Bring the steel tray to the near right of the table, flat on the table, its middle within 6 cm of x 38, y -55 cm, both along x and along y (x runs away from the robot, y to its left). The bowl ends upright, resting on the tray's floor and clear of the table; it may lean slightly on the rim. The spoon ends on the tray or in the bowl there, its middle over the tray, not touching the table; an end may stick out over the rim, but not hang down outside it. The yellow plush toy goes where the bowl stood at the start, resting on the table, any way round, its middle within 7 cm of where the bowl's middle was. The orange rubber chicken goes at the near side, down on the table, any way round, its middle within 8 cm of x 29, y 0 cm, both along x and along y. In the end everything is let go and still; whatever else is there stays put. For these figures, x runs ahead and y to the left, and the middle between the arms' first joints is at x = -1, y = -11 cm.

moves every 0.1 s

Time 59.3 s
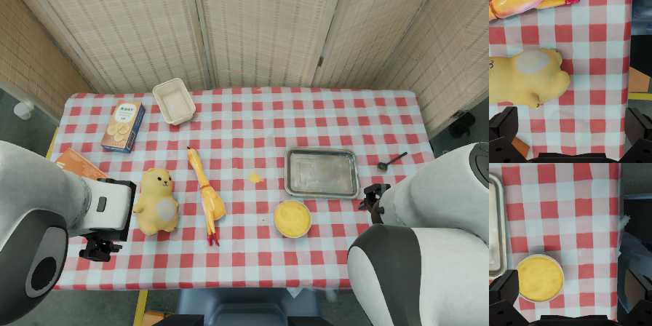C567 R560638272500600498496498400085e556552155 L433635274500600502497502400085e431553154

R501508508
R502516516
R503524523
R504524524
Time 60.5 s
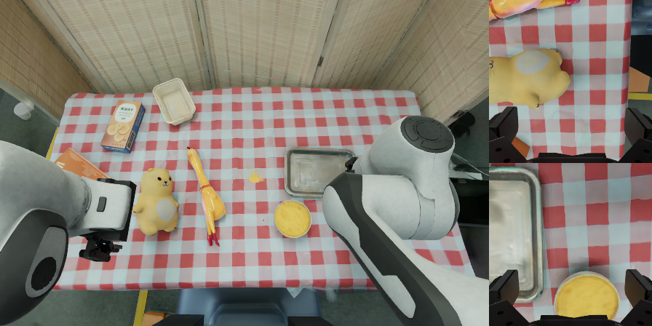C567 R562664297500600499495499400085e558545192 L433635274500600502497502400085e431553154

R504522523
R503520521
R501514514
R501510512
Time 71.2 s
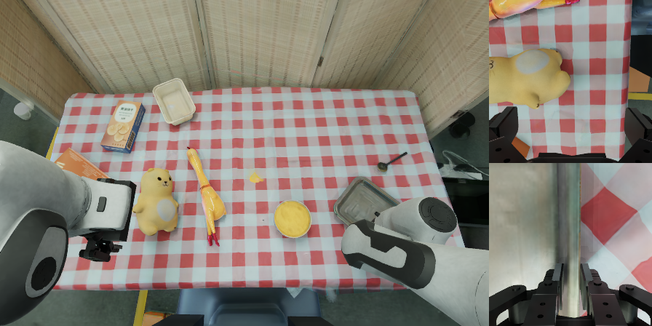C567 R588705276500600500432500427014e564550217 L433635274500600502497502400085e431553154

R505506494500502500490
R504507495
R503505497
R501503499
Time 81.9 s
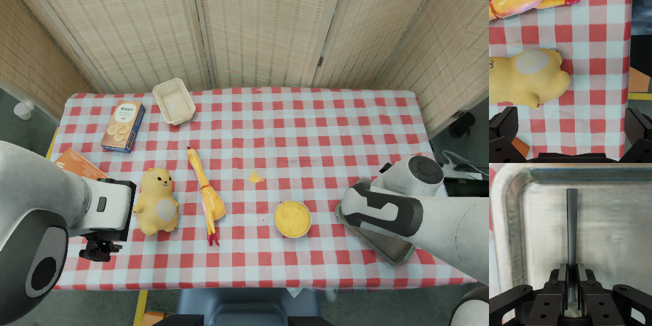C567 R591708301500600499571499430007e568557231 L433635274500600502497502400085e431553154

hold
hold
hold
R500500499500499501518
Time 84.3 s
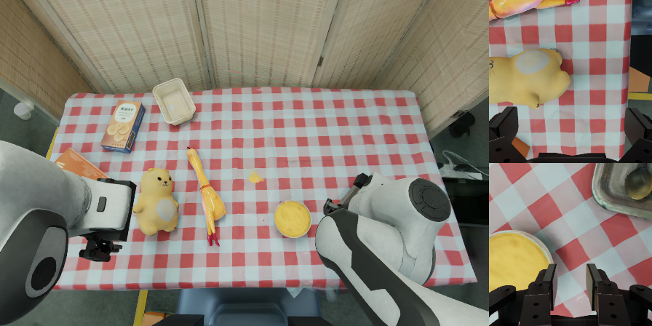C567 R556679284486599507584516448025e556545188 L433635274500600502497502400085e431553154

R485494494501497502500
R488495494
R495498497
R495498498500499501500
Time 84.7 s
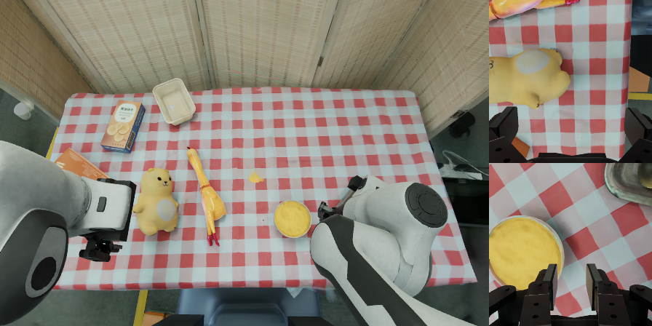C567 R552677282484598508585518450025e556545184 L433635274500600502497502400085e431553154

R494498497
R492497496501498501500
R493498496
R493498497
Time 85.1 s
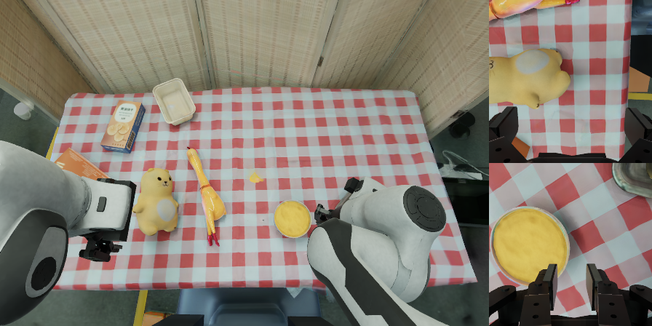C567 R550676281483598508586519452025e556545181 L433635274500600502497502400085e431553154

R495498498501499501500
R497499499
hold
hold
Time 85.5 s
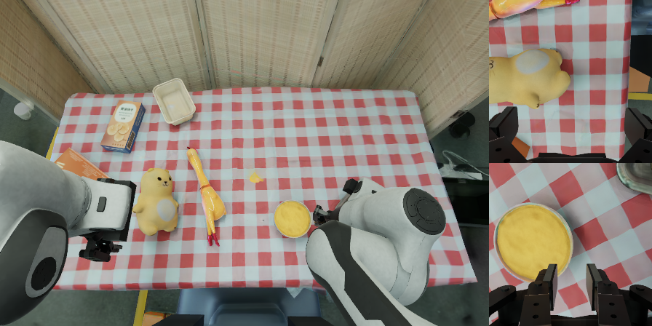C567 R549676280482598509586520453025e556545181 L433635274500600502497502400085e431553154

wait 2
R498512502
R497525503
R496536504499501499500
R496535505
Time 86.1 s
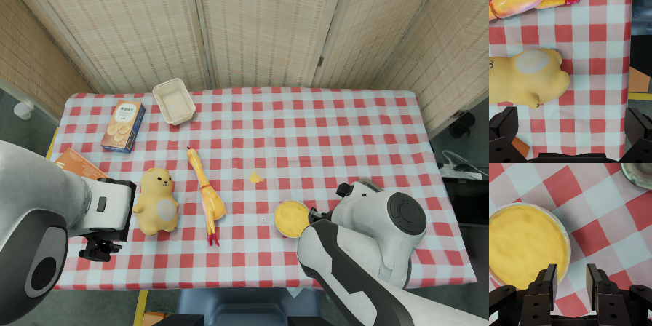C567 R547686281483598508586519452025e556545193 L433635274500600502497502400085e431553154

R494530506
R495529505
R496524504
R497519504
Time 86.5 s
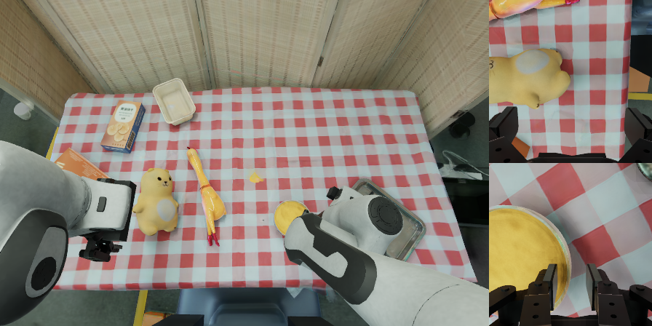C567 R546697282483598508586518452025e554547208 L433635274500600502497502400085e431553154

R497512503
R498510502
R499505501501500500475
R499502501500500500475
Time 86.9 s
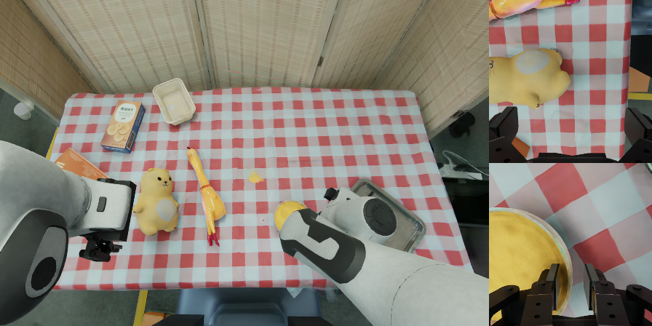C567 R545700283483598508586519452016e553548212 L433635274500600502497502400085e431553154

R499500501500500500479
R499500500500500500489
R500500500500500500494
R500500500500500500494
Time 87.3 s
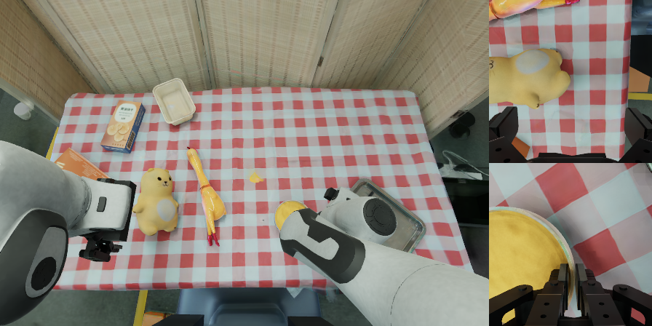C567 R545700283483598508586519452007e553548211 L433635274500600502497502400085e431553154

R500490501500500500494
R500481501
R500475500
R501478498
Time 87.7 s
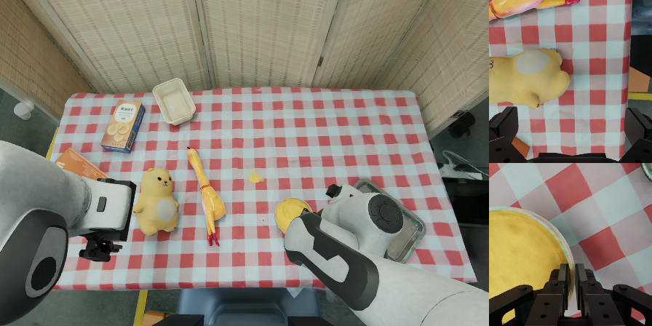C567 R545693283483598508586519452007e555546205 L433635274500600502497502400085e431553154

R501490499
R500497500
hold
hold
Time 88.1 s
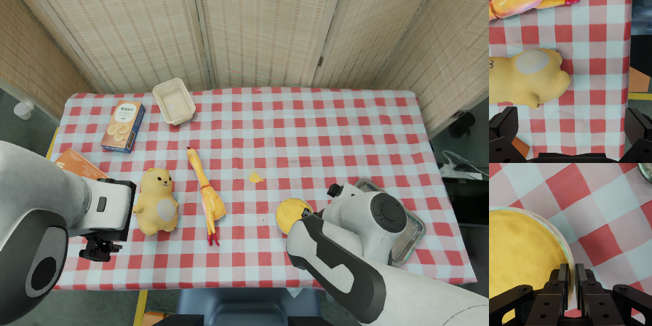C567 R545692283483598508586519452007e556546202 L433635274500600502497502400085e431553154

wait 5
R512500499
R525500497
R536500495
R535499495
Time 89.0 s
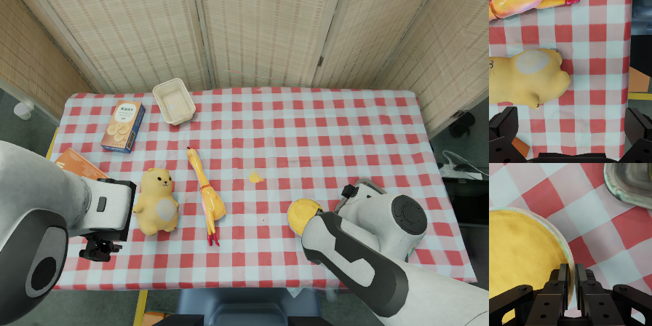C567 R555692282483598509585519452007e557545201 L433635274500600502497502400085e431553154

R533499496
R534500496
R535500495
R534500496
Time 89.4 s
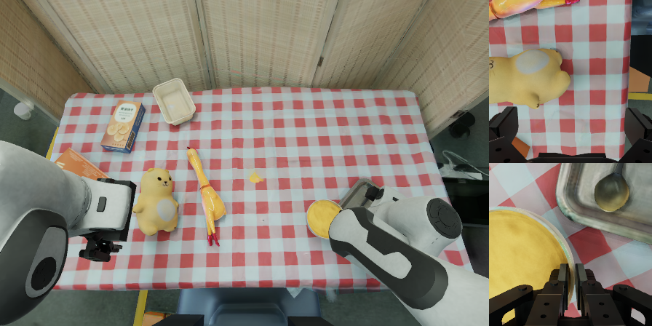C567 R569692281483598509586519452007e560545201 L433635274500600502497502400085e431553154

R534500496
R535500496
R535501496
R535501496
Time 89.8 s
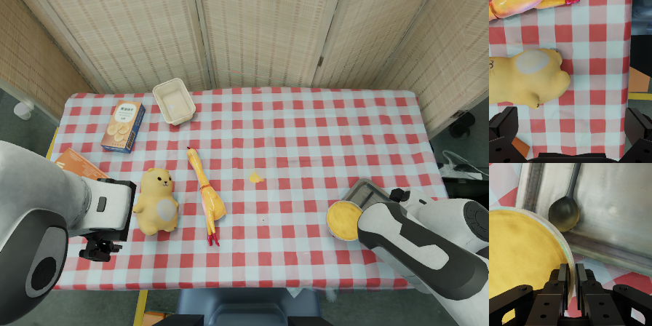C567 R584692280483598509586519452007e563546202 L433635274500600502497502400085e431553154

R534501496
R535501496
R534500496
R535501496
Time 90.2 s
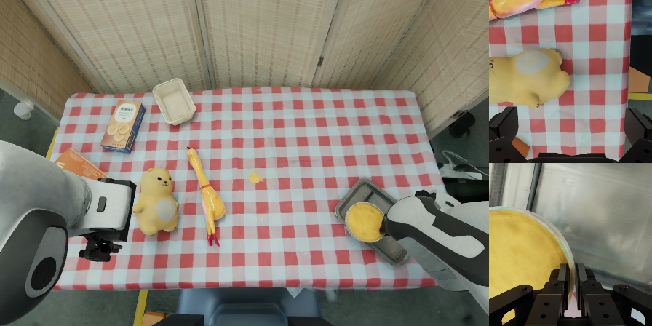C567 R598692278483598509586519452007e566547204 L433635274500600502497502400085e431553154

R534501496
R535501495
R534502495
R531502496
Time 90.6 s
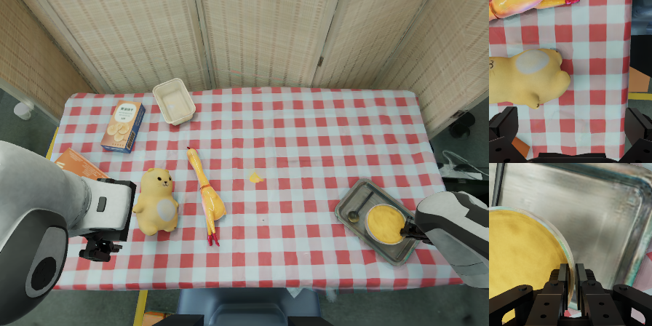C567 R613692277483598509586519452007e569548208 L433635274500600502497502400085e431553154

R520502498
R514505499
R512508498
R515509497
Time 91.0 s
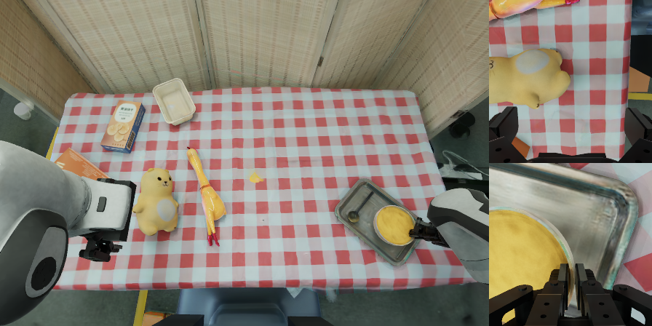C567 R619694276483598508586519452007e572549212 L433635274500600502497502400085e431553154

R513507498
R506503500
R503505499
R502507499
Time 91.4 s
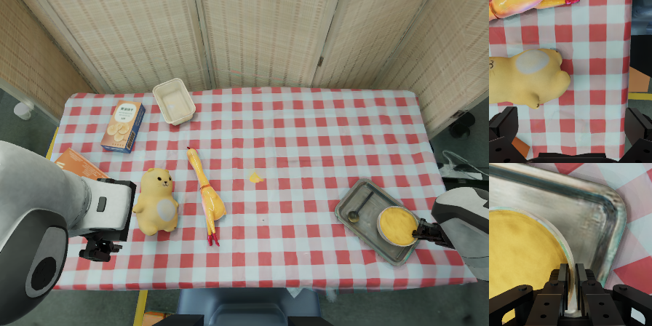C567 R621696276483598508586519452007e573550215 L433635274500600502497502400085e431553154

R503509499
R503508500
R502507500
R502506500
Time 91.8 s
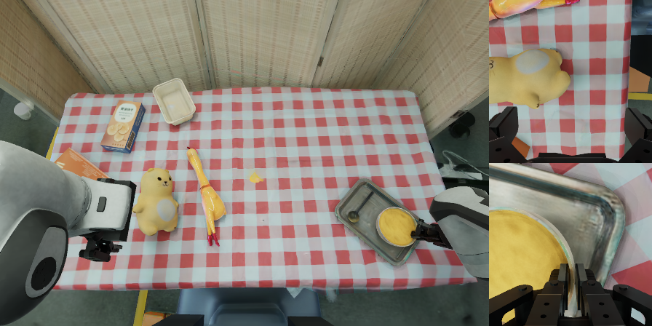C567 R622699276483598508586519452007e574552218 L433635274500600502497502400085e431553154

R502504499
hold
hold
hold
hold
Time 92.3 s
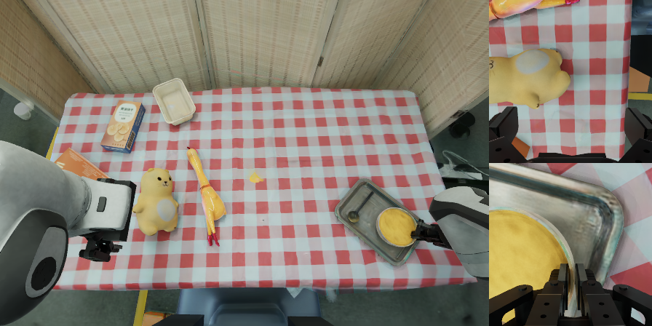C567 R622699276483598508586519452007e574552219 L433635274500600502497502400085e431553155

R500500499501500501519 L506508507500506500475
R500500500501500501519 L511515515500512500475
R500500500500500500517 L516522521500515500479
R499500500499500500508 L515522522500516500489
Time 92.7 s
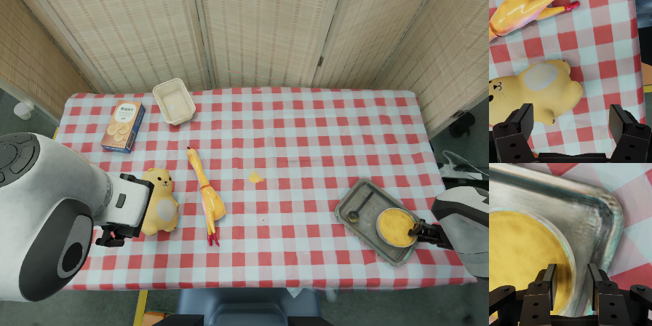C567 R623699276482598509586520452025e574551217 L438641280500600502479502402061e430550163

R501486498 L514520522500517500500
R505472496 L514521522499517500500
R506462495 L514520521499515500500
R505464494 L513517519500513500500
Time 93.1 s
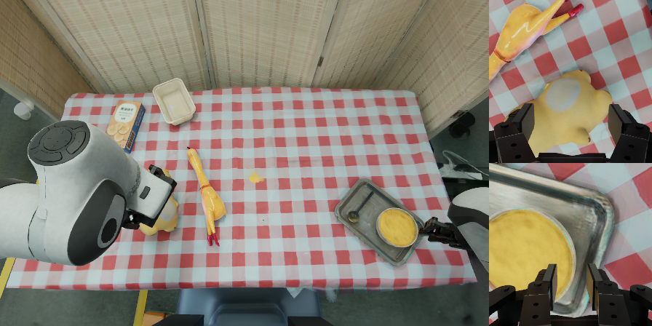C567 R624688275482598509586520452025e572548208 L444650289501600501457501410060e430546176

R504476496 L509512513501510500500
R504475496 L510515515500512500500
R505473496 L513519519500515500500
R505472496 L516523524499516500500
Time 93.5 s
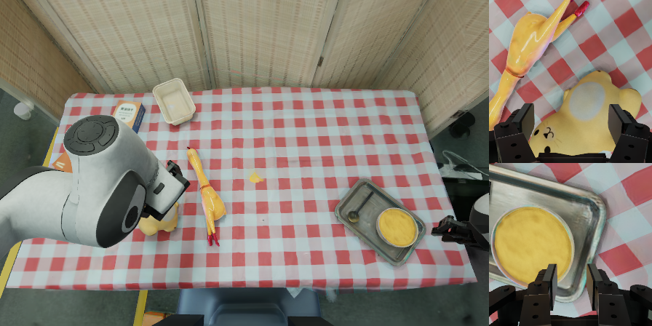C567 R626676274482598509586520452025e570546200 L449657295501600501439501421060e431545187

R504477496 L516522523500517500500
R501491498 L515520522500517500500
R500498500 L515520521500516500500
L515522521499516500500
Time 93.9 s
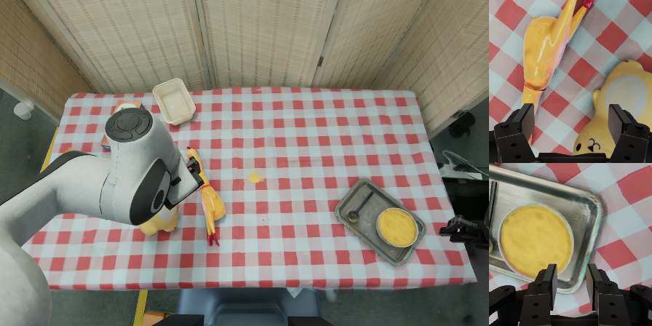C567 R627672273482598509586520452025e569546195 L456666304500600500421500438060e434545201

L514519520500515499500
L509512513500509499500
L507509510500507500500
L507509510500508500500
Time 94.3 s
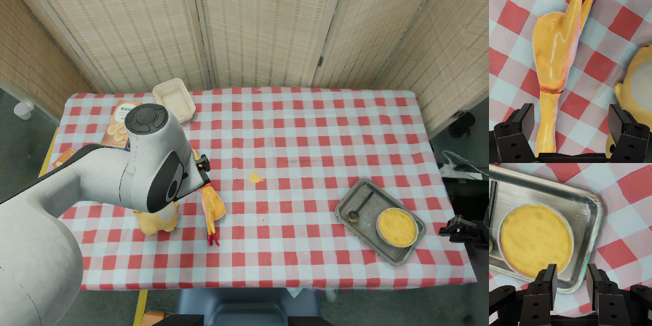C567 R627672273482598508586520452025e569546196 L460671309501600500413501451060e437547210

L508510511500507500500
L506509509500506500500
L503504505500504500500
L503503504500503500500
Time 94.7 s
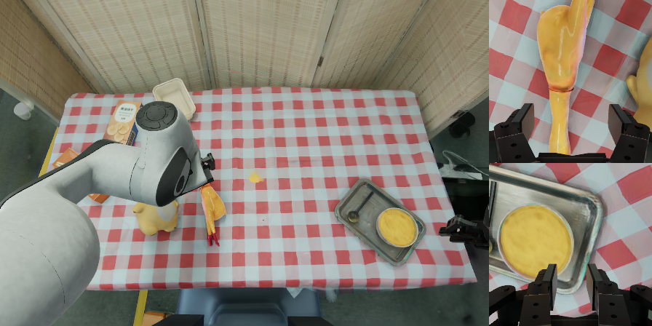C567 R627672274482598508586520452025e569546196 L461674312501600500409500458060e438548215

L504505504500503500500
L505506506500503500500
L504506506500504500500
L503505506500504500500
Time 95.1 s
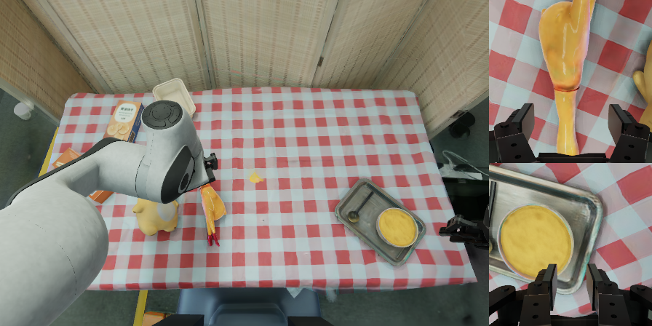C567 R627672274482598508586520452025e569546196 L463676314500600499407500463060e439549217

L503503504
L502502502
hold
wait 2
L500512501
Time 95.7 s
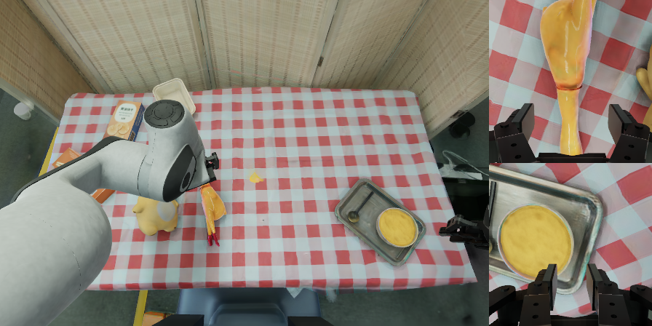C567 R627672274482598508586520452025e569546196 L463677314500600500407500464060e440550219

L501523502
L501533502500501500500
L501532502
L500530501
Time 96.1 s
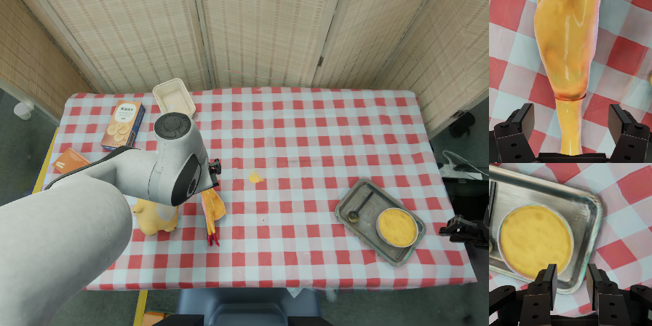C567 R627672274482598508586520452025e569546196 L463690315500600499407500464060e442553227

L500530501
L500528501
L501525501
L501518501
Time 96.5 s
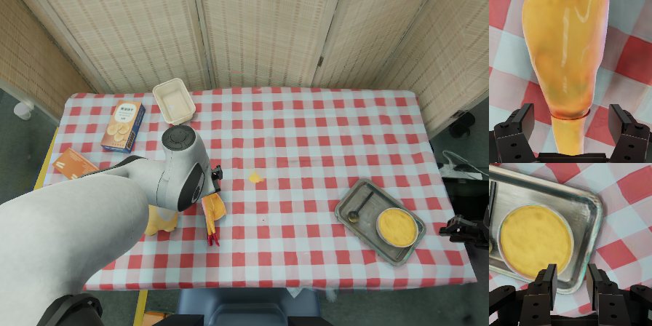C567 R627672274482598508586520452025e569546196 L463701315500600499407500464060e444558234

L501515501
L500511501
L500509501
L500504501500501499460
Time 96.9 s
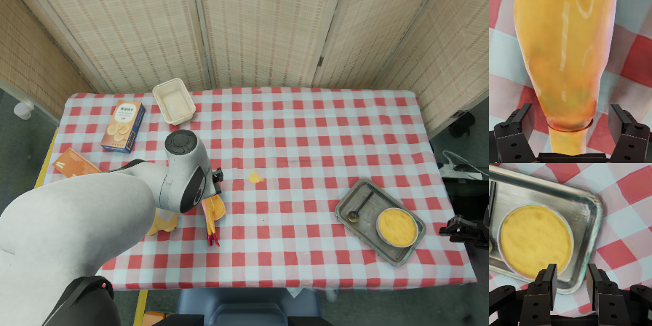C567 R627672274482598508586520452025e569546196 L463705315500600499407500465058e444560237

L501501501500501499460
L500500501500500500460
L500500500500500500460
L500500499500500500464
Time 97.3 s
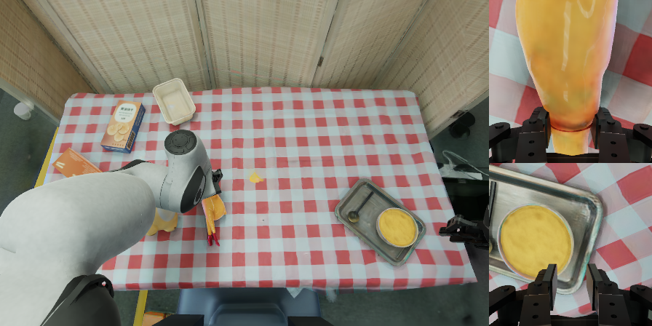C567 R627672274482598508586520452025e569546196 L464705315501600500406501465030e444560237

L500500500500500500470
L500487500500500500470
L500473500500500500470
L499463499
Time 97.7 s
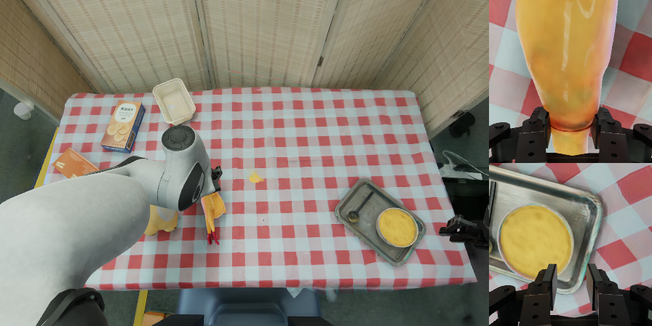C567 R627672274482598508586520452025e569546196 L464698316501600500406501465030e443557233

L499465498
L499475498
L500480498
L500488499
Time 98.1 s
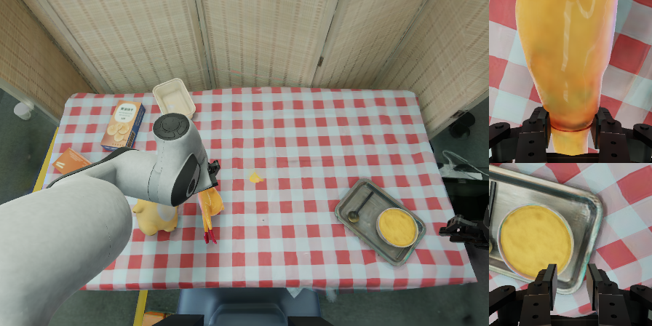C567 R627672274482598508586520452025e569546196 L463688315501600500406501465030e441553226

L500496499
hold
hold
hold
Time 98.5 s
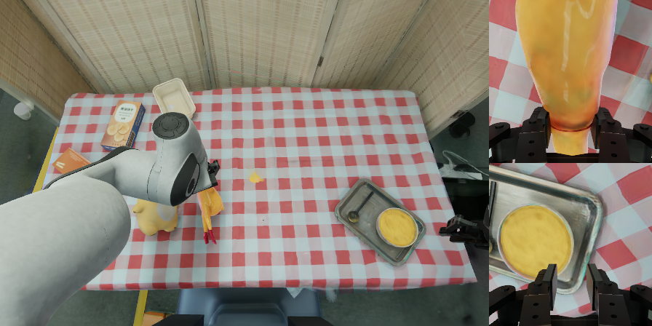C567 R627672274482598508586520452025e569546196 L463688315501600499406501465030e441553225

hold
L511499494500495500490
L520499488500491500490
L528499482500489500490
L527500482500488500490
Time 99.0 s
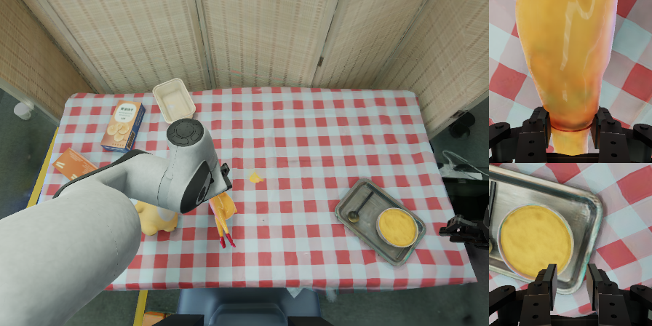C567 R627672274482598508586520452025e569546196 L472688310501600499412501452030e443552223

L526500483500488501490
L527500483500488501490
L527499482501487500490
L525499481500487500490
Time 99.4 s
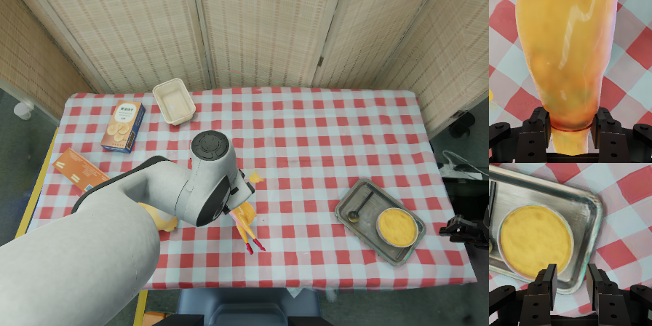C567 R627672274482598508586520452025e569546196 L484688303501600500423500436030e445551221

L523500478500486500490
L523500476500484500490
L516499473500483500490
L510499472500483500490
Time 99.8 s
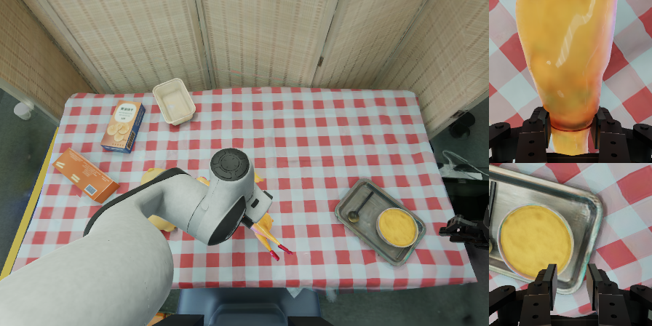C567 R627672274482598508586520452025e569546196 L492688293501600500441500419030e446550216

L502499471500483500490
L498500470501482500490
L489500470501483500490
L484500472500485500490
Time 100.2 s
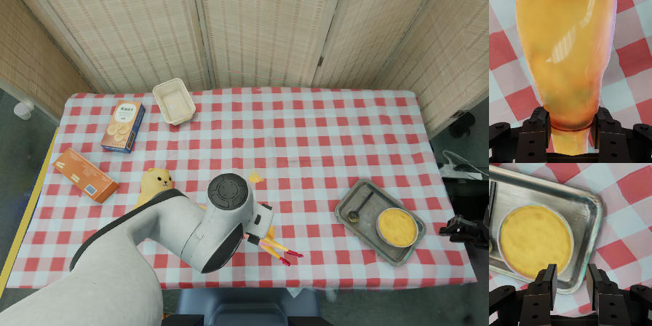C567 R627672274482598508586520452025e569546196 L490688281500600500463500407030e443547208

L479499474500486500490
L478499477500487500490
L477499477501488500490
L477500477500488499490
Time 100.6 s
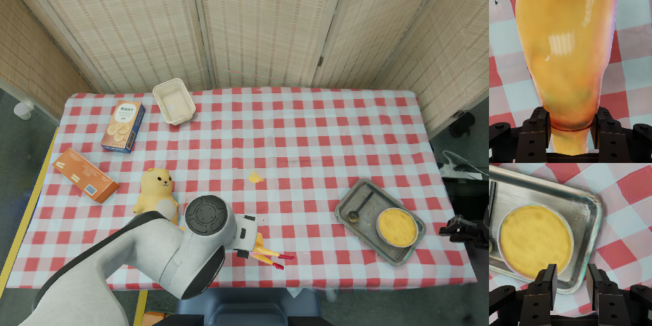C567 R627672274482598508586520452025e569546196 L481687272500600500482500402030e438545199

L478503477500488499490
L477507477500489500490
L482516481501491500490
L487520486501493500490
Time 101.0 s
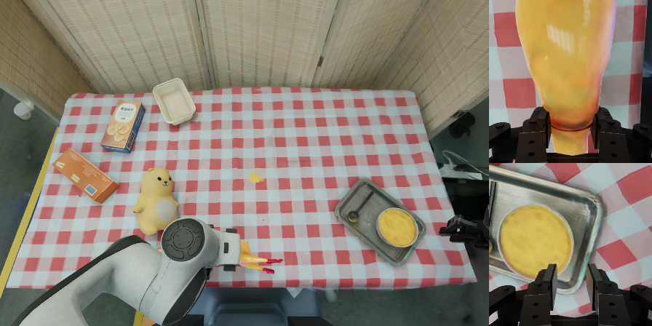C567 R627672274482598508586520452025e569546196 L472692263500600500498500400029e435545194

L493516493500496500490
L497514498500498500490
L499513500
L499515499
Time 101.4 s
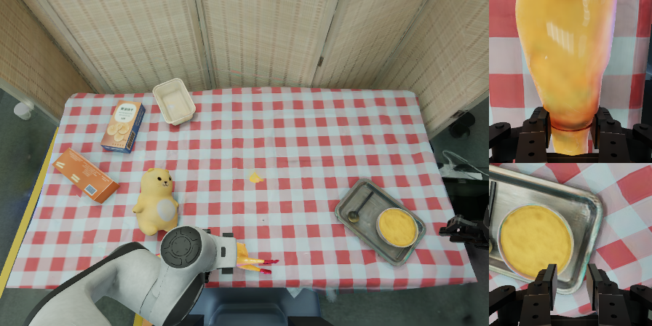C567 R627672274482598508586520452025e569546196 L471698261500600500501500400029e438545199

L499513499
L500506500
L500505500
L500506500
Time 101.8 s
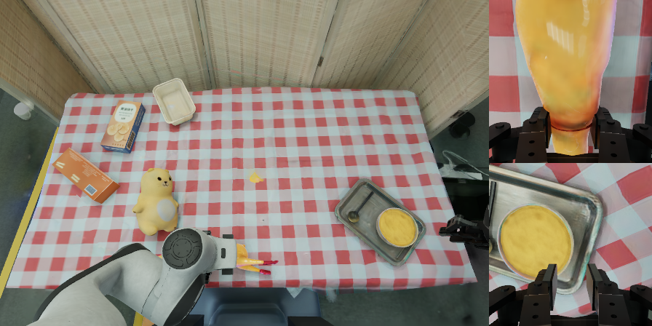C567 R627672274482598508586520452025e569546196 L470701261500600501501501400029e440546204

L500508500
L500509500
L501508501
L501505501
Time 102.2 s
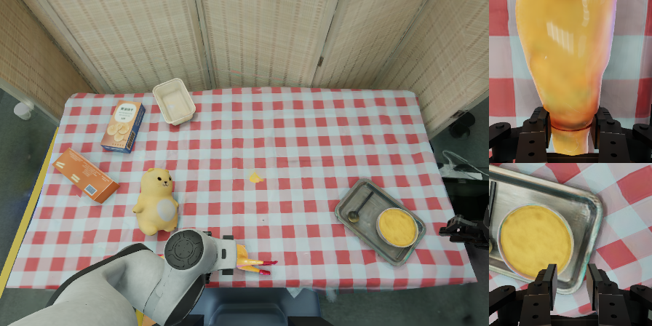C567 R627672274482598508586520452025e569546196 L470704261500600501501501400029e441547207

L501502501
hold
hold
hold
L499500500500499500531
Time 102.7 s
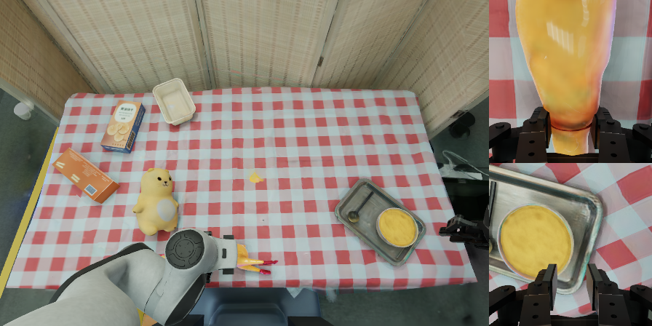C567 R627672274482598508586520452025e569546196 L471704261500600501501501400029e442547208

L499499500500499500531
L500499500500500500531
L500500499500500500522
L500487499500500500512
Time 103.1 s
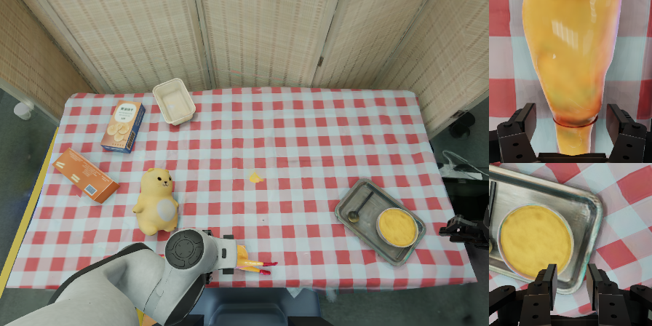C567 R627672274482598508586520452025e569546196 L470703261500600501501501400059e440547205

L500473500
L500455500
L499450498
L495456504499494500500
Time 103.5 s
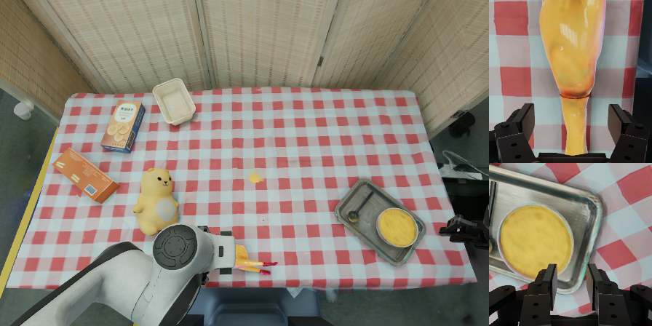C567 R627672274482598508586520452025e569546196 L470686262500600501503501400060e432545186

L490464510499489500500
L484477518499485500525
L481484520499483500525
L480490522500482500522
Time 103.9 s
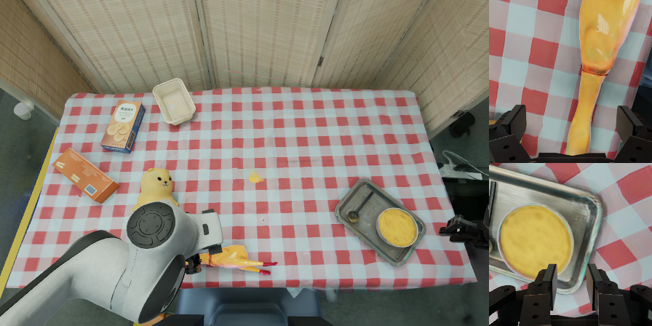C567 R627672274482598508586520452025e569546196 L463676269500600501526501403077e429546178

L481492523500481500512
L481493523500481500500
L480492522499482500500
L480492522499482500500
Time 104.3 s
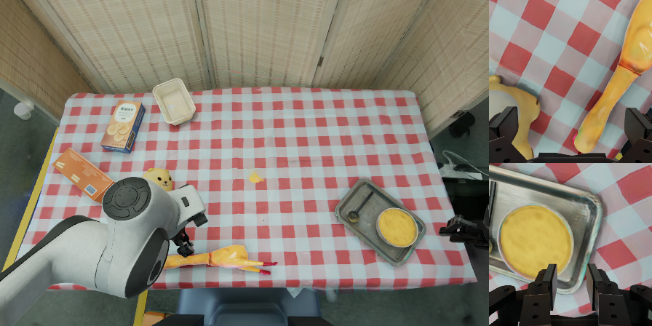C567 R627672274482598508586520452025e569546196 L454673278500600501552500415085e431545181

L481492522499481500500
L481493523500481500500
L480492523500481500500
L480492523500481501500
